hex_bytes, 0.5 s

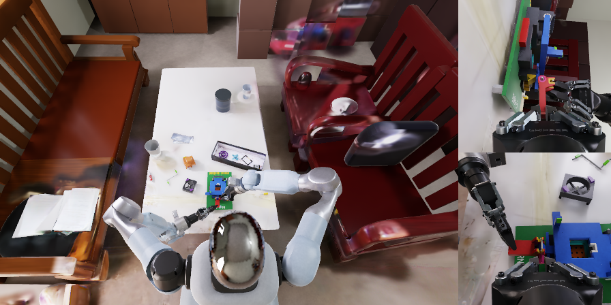R -20 1313 514, -51 86 1, 2 0 100, 11. L -46 1316 467, 86 5 50, 0 -100 10, 10. Camera 1383, 2 85 53, 100 -2 0

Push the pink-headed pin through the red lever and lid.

8157FE800800800800FFF7F27E380A7BB805889C32
